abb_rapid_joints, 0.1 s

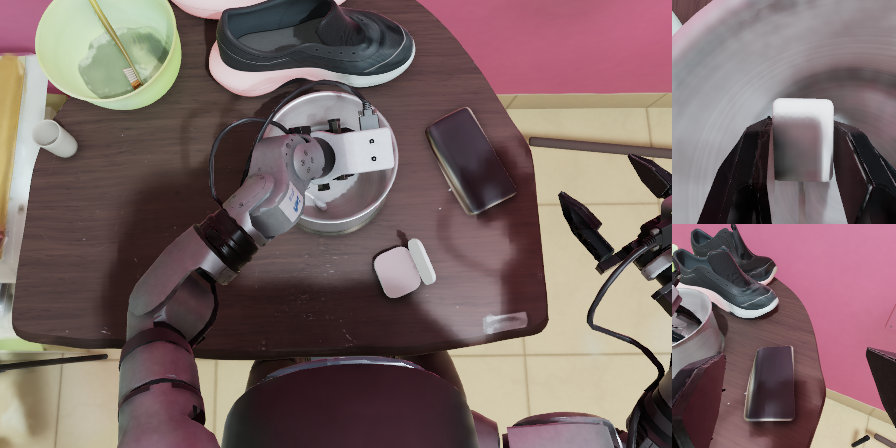R joints 8 -28 -54 -33 28 49 61, 236 -273 209, 87 39 -29, 40 -91 -2, 80. L joints -58 23 -52 15 6 38 -42, 347 -34 47, 32 -51 -80, -94 -6 -34, 30. Camera 111 12 743, 19 -2 -98, -9 -100 0
T_ROB_R: MoveAbsJ [8.2,-28.5,-54.2,-33.5,27.5,49.2,60.7], vmax, fine, tool0;
T_ROB_R: g_MoveTo 79.8;
T_ROB_L: MoveAbsJ [-58.1,22.6,-51.7,15.3,6.1,38.4,-42.2], vmax, fine, tool0;
T_ROB_L: g_MoveTo 29.7;

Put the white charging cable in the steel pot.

T_ROB_L: MoveAbsJ [-60.5,19.5,-55.1,23.8,8.1,36.5,-42.7], vmax, fine, tool0;
T_ROB_L: g_MoveTo 0.0;
